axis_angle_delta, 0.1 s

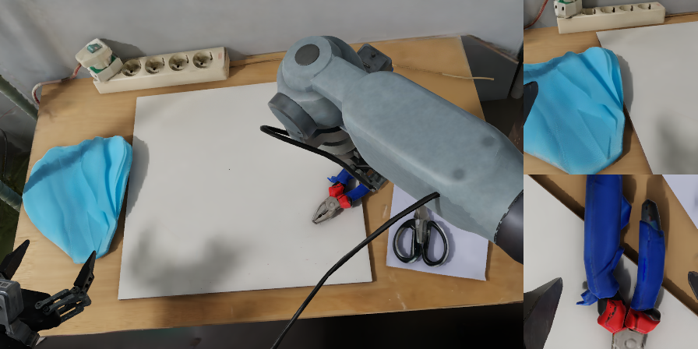R 573 -191 45, 13 -11 -99, -66 -75 0, 78. L 419 208 135, 96 -14 -26, -15 -99 0, 101. Camera 153 -189 849, 46 15 -88, 6 -99 -14

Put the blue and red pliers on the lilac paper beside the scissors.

right position: 0.0 -0.2 -0.6; rotation: -0.50 -0.56 0.66 0.2; gripper: 7.9
